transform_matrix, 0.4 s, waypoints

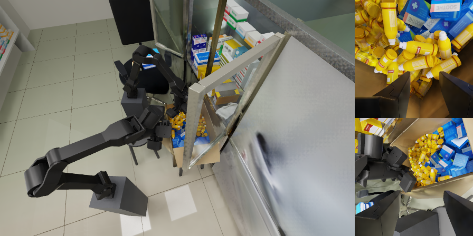R 255 -51 201, 38 60 -70, -7 -74 -67, 44. L 322 202 -46, 4 1 -100, -66 -75 -3, 29. Camera 333 -430 824, -2 56 -83, 100 4 0
right matrix: 0.922 -0.065 0.381 0.255 -0.300 -0.742 0.600 -0.051 0.243 -0.668 -0.704 0.201; gripper: 0.044
left matrix: 0.751 -0.659 0.038 0.322 -0.660 -0.751 0.012 0.202 0.020 -0.034 -0.999 -0.046; gripper: 0.029

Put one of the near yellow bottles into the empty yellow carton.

left matrix: 0.992 -0.083 0.097 0.326 -0.089 -0.994 0.056 0.201 0.092 -0.064 -0.994 -0.053; gripper: 0.036
